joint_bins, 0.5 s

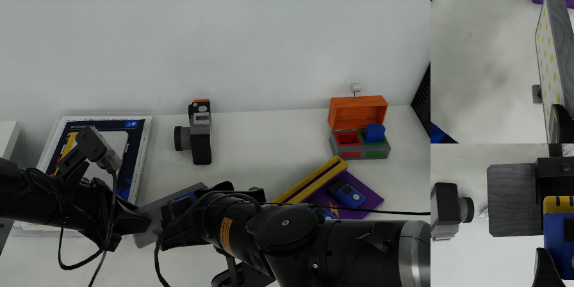R joints 63 98 -60 -79 19 -76, 275 84 164, 61 52 -59, -53 83 19, 33. L joints 0 82 -43 -55 53 86, 275 158 134, 22 -64 -73, -80 -55 24, 14. Camera 6 29 581, 67 3 -74, 0 -100 -4

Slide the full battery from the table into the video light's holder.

126 137 125 105 125 145 57 128 128 128 128 128 128 0
